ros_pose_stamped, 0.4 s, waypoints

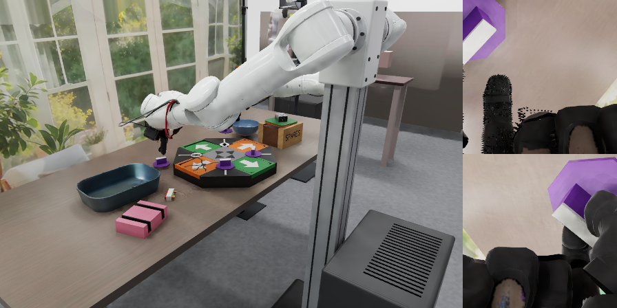R 576 -193 80, -1 0 -100, -77 -64 1, 9, tips 0 -145 189, 7 -148 180, 0 -131 118, 8 -123 102, 20 -127 101. L 622 134 64, -11 6 -99, 87 -48 -12, 28, tips -31 142 190, -14 168 184, -19 132 96, -3 134 89, 8 132 78. Camera -325 938 550, 56 -73 -38, -79 -61 0
right_pose: {position: {x: 0.5759, y: -0.1931, z: 0.0803}, orientation: {x: 0.906, y: -0.424, z: -0.006, w: 0.003}}
right_gripper: {position: 0.0095}
right_thumb: {thumb_x: 0.0004, thumb_y: -0.1448, thumb_z: 0.1894}
right_index: {index_x: 0.0067, index_y: -0.1476, index_z: 0.1802}
right_middle: {middle_x: 0.0003, middle_y: -0.1313, middle_z: 0.1184}
right_ring: {ring_x: 0.0084, ring_y: -0.1231, ring_z: 0.1024}
right_little: {little_x: 0.0202, little_y: -0.1269, little_z: 0.1009}
left_pose: {position: {x: 0.6224, y: 0.1341, z: 0.0637}, orientation: {x: -0.860, y: -0.506, z: 0.031, w: 0.054}}
left_gripper: {position: 0.0281}
left_thumb: {thumb_x: -0.0306, thumb_y: 0.1420, thumb_z: 0.1897}
left_index: {index_x: -0.0144, index_y: 0.1682, index_z: 0.1842}
left_middle: {middle_x: -0.0185, middle_y: 0.1323, middle_z: 0.0962}
left_ring: {ring_x: -0.0034, ring_y: 0.1338, ring_z: 0.0888}
left_little: {little_x: 0.0085, little_y: 0.1320, little_z: 0.0776}

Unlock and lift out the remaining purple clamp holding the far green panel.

right_pose: {position: {x: 0.5864, y: -0.2052, z: 0.0516}, orientation: {x: 0.904, y: -0.427, z: -0.006, w: 0.004}}
right_gripper: {position: 0.0000}
right_thumb: {thumb_x: 0.0000, thumb_y: -0.1444, thumb_z: 0.1897}
right_index: {index_x: 0.0066, index_y: -0.1478, index_z: 0.1805}
left_pose: {position: {x: 0.6223, y: 0.1338, z: 0.0635}, orientation: {x: -0.861, y: -0.506, z: 0.030, w: 0.054}}
left_gripper: {position: 0.0302}
left_thumb: {thumb_x: -0.0301, thumb_y: 0.1422, thumb_z: 0.1896}
left_index: {index_x: -0.0142, index_y: 0.1678, index_z: 0.1840}
